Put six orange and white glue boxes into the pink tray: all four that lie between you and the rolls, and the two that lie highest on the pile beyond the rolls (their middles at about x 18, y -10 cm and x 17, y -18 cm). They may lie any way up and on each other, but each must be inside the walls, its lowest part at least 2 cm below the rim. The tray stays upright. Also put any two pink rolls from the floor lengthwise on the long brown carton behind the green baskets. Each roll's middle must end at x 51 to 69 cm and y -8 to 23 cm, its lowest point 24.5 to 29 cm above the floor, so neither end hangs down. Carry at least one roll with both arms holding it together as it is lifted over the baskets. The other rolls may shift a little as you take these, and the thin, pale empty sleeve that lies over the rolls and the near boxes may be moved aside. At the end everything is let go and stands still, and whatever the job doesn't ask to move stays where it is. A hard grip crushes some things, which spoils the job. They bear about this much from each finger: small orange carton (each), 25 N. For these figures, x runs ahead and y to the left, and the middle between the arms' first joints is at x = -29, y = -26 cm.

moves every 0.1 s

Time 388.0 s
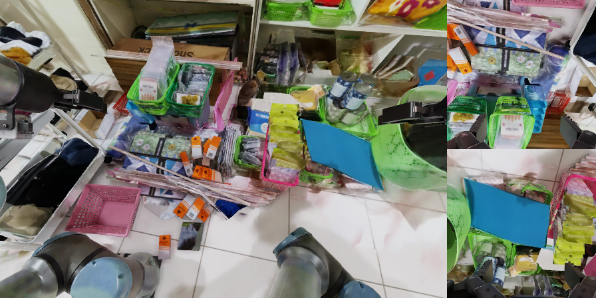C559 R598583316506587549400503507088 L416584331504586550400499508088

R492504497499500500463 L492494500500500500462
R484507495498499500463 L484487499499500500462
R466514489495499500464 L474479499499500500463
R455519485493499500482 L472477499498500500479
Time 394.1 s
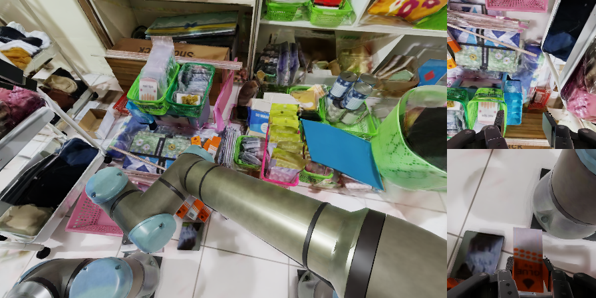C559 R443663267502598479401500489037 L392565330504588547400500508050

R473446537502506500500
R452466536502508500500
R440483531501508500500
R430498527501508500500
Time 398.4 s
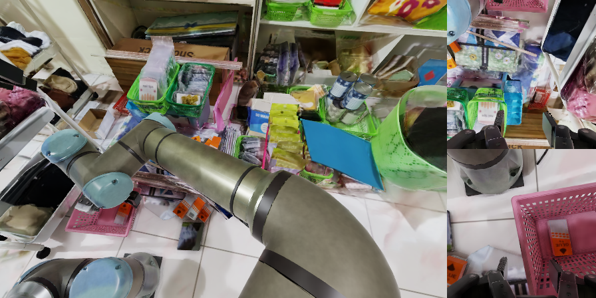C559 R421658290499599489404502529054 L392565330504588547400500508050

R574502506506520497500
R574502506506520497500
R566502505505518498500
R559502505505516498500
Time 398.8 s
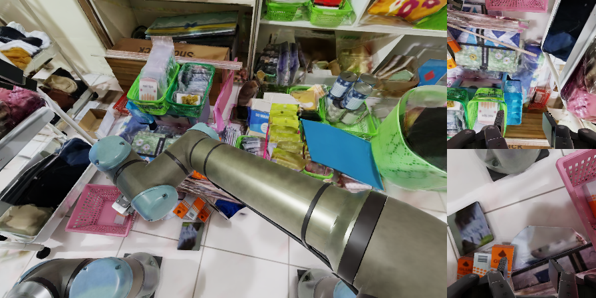C559 R446659292501600496414503551054 L392565330504588547400500508050

R542501503504511499500
R531500503503508499500
R514499502501504500500
R506499501
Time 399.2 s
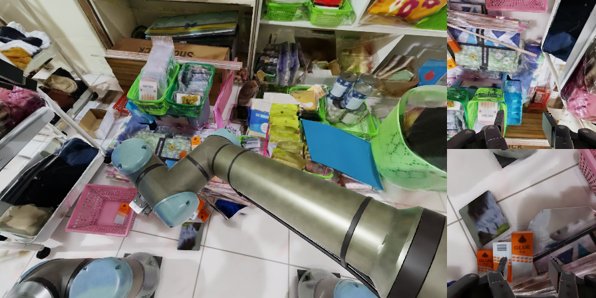C559 R456659293502600498419502559054 L392565330504588547400500508050

hold
hold
R502510500
R504521499500500499500
R505538499
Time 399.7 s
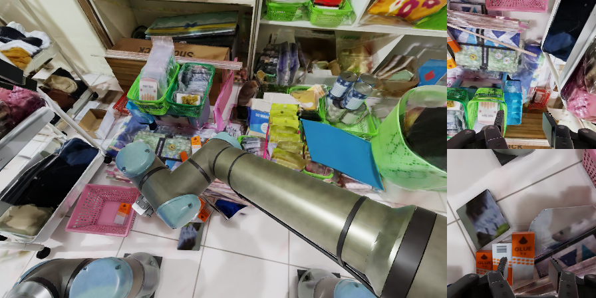C559 R457664292502600499419503559054 L392565330504588547400500508050

R506546499499499498500
R504542498
R503531499
R501520500
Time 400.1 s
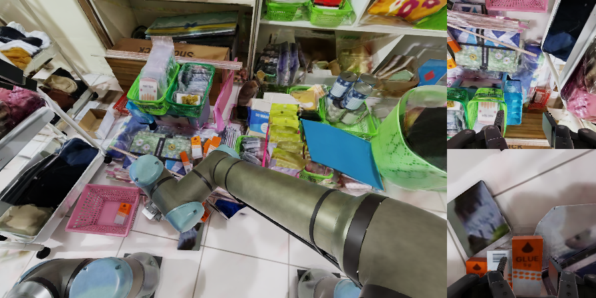C559 R458677292503600498419504558054 L392565330504588547400500508050

R501517500
R501510500
R501506500
R501501500500501500486
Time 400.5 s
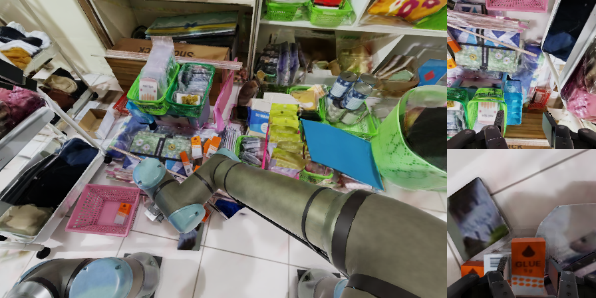C559 R458681292503600498419504558054 L392565330504588547400500508050

R500501501500500500486
R501500500500500500487
hold
hold
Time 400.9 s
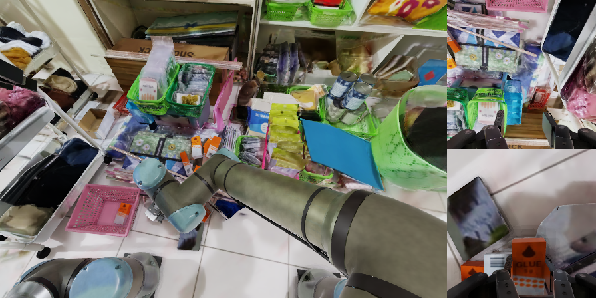C559 R458681292503600498419504558041 L392565330504588547400500508050

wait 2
R496491496
R493483491
R487470487
R484465486500499501500
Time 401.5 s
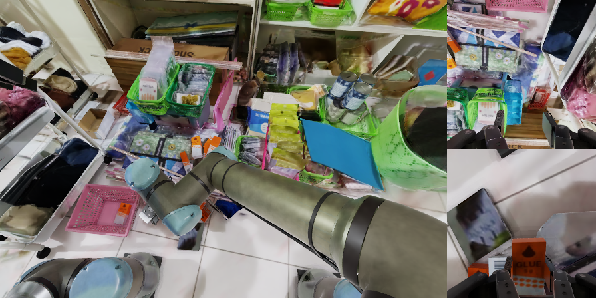C559 R456674289504600497419504558041 L392565330504588547400500508050

R476453490500494501500
R472446494500491501500
R458446498501487501500
R448454498501486501500
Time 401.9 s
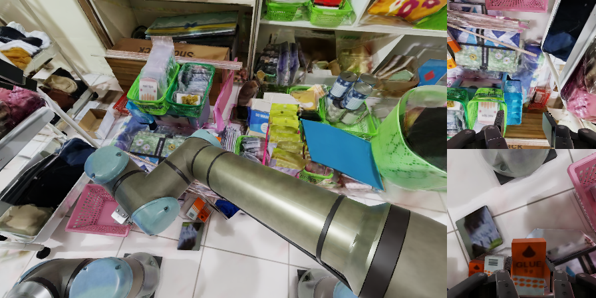C559 R444656287503600498413503549041 L392565330504588547400500508050

R434474497501484501500
R430488497500485501500
R426500497500485501500
R427500497500486501500
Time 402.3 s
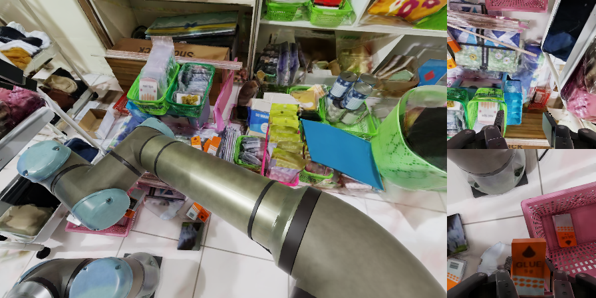C559 R419650287501600499405501532041 L392565330504588547400500508050

R426502497500485501500
R427501497500486501500
R434502497500487500500
R442502497500489500500
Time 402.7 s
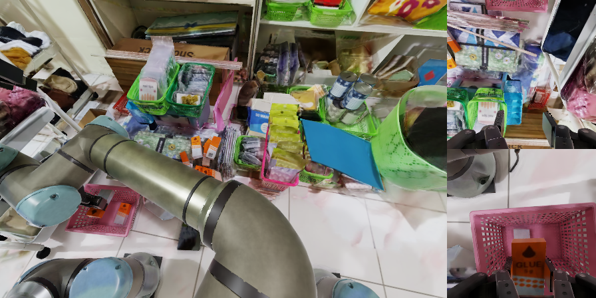C559 R394650286500600500401500515041 L392565330504588547400500508050

R459502497500491500500
R470502498500494501500
R487501498500497500500
R494501499
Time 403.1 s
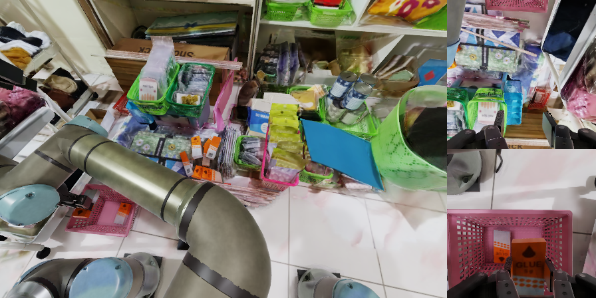C559 R384651286500600500400500509041 L392565330504588547400500508050

R500501498
R499502498
R499502498
hold
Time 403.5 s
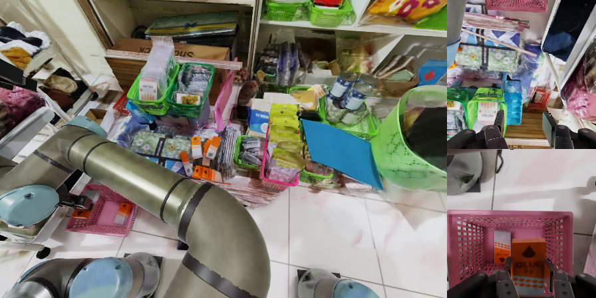C559 R384651286500600500400500509041 L392565330504588547400500508050

hold
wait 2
R500510500
R500520501
R500537500
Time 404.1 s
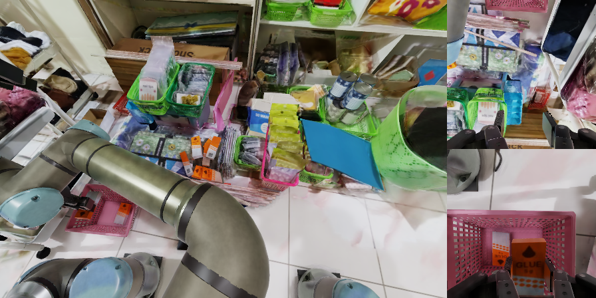C559 R384655286500600500400500508041 L392565330504588547400500508050

R500546500
R501553500
R501553500
R501544500
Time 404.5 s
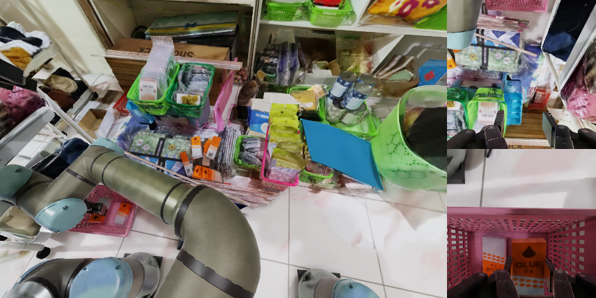C559 R384673286500600500400500508041 L392565330504588547400500508050

R501535500
R501523500
R501519500
R501511500
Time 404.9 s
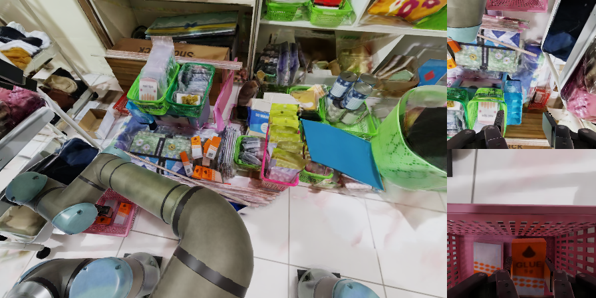C559 R384682286500600500400500508041 L392565330504588547400500508050

R501506500
R501501500500500500508
R500501500500500500508
R500501500500500500508
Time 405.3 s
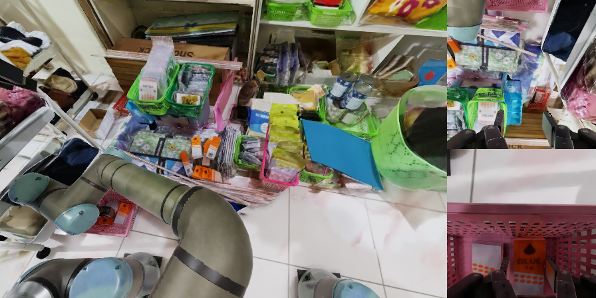C559 R384683286500600500400500508048 L392565330504588547400500508050

hold
hold
hold
R500489500
R500479500
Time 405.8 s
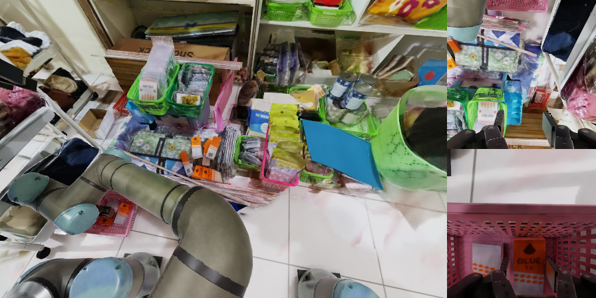C559 R384682286500600500400500508048 L392565330504588547400500508050

R500458500
R500444501
R512437501500502501500
R525440502500504501500
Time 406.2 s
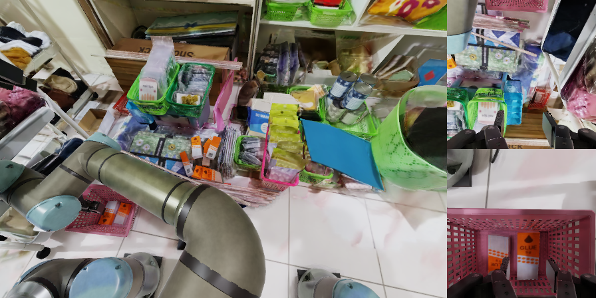C559 R386663286500600500400500509048 L392565330504588547400500508050

R549463504500509500500
R564483506500512500500
R575499506500513500500
R574499506500513501500
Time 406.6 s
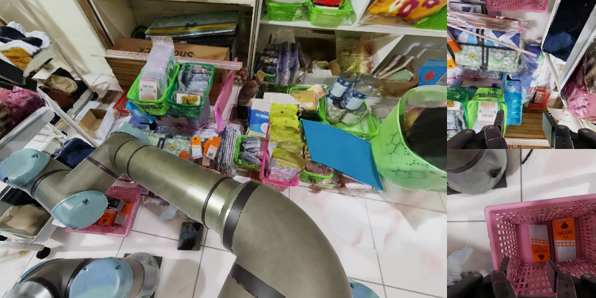C559 R405657287500600500402500521048 L392565330504588547400500508050

R573500506500513501500
R573501506500513501500
R573501506501513500500
R573501505501513500500
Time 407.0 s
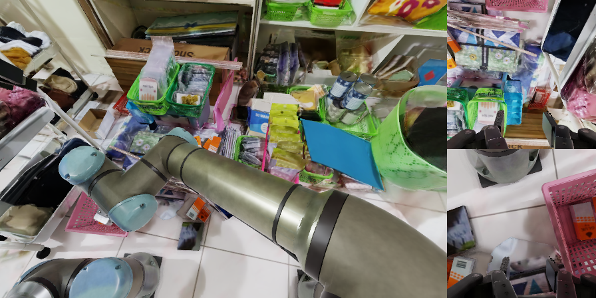C559 R435658289500600500408500538048 L392565330504588547400500508050

R574501506500513500500
R573501506500513501500
R566501505500512501500
R558501504501511501500
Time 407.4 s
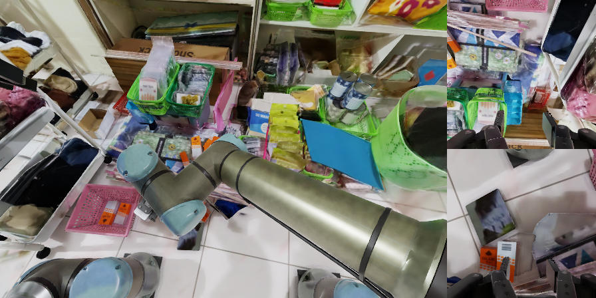C559 R461659290500600500415500552048 L392565330504588547400500508050

R541500504500507500500
R529500503500505500500
R512499502
R506499500
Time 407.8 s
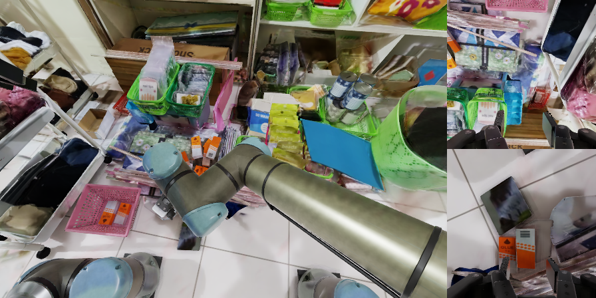C559 R470659291500600500418500557048 L392565330504588547400500508050

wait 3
R500511500499500499500
R499523500499500498500
R499542501498499497500
R499551500498498496500
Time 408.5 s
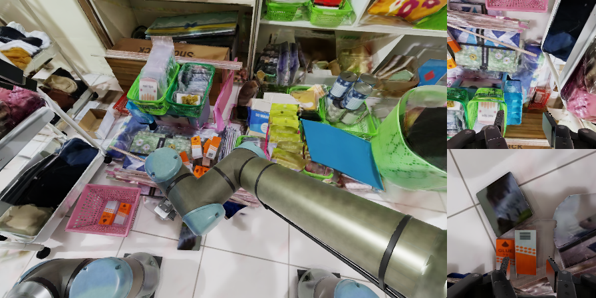C559 R470668291502600499418502557048 L392565330504588547400500508050

R500546500498499497500
R501535499
R501522499
R501518499
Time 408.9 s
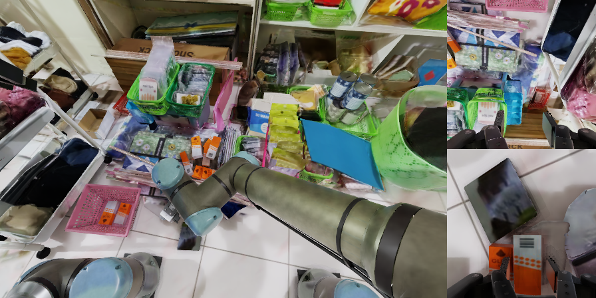C559 R470680291504600498417505556048 L392565330504588547400500508050

R501511499
R501506499
R501502499500500500488
R500501500500500500488
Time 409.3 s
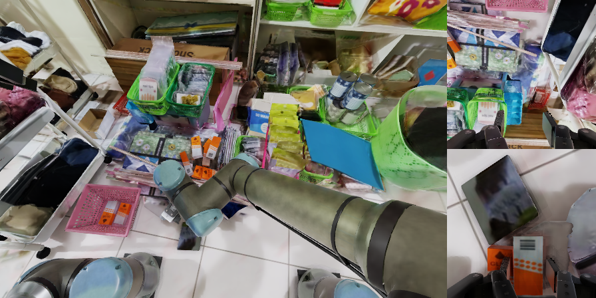C559 R470682291504600498417505556042 L392565330504588547400500508050

R500501500500500500488
hold
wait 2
R500490500
R500479500
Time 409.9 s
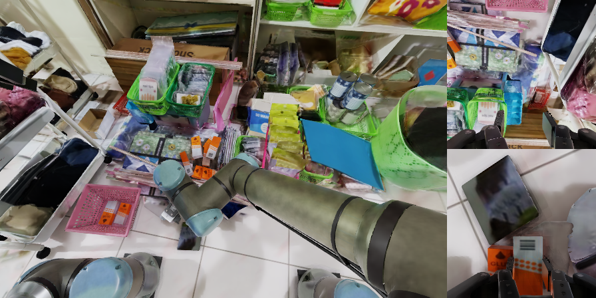C559 R470681291504600497417505556037 L392565330504588547400500508050

R500464500
R499458500
R487456500499498501500
R476458499499496501500
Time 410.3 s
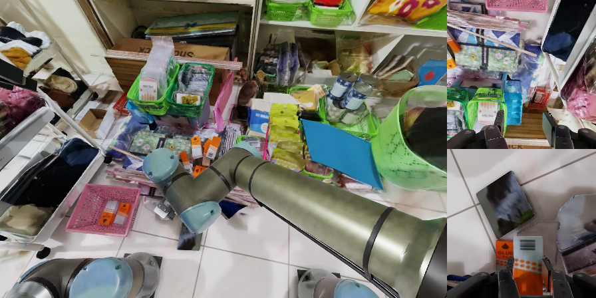C559 R468666291504600497417505555037 L392565330504588547400500508050

R455459497498492502500
R445460495498490501500
R432468494497488502500
R430476494497486502500
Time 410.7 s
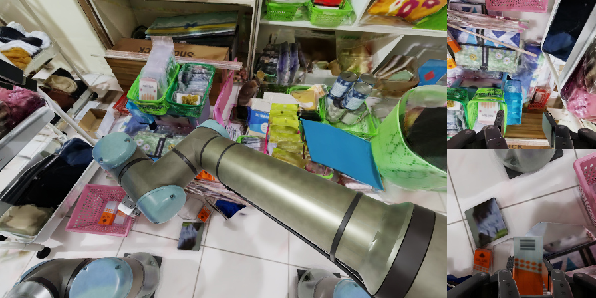C559 R447653290502600495410504544037 L392565330504588547400500508050

R427488494497485503500
R426494494497484503500
R425500493496484503500
R424501493496483503500
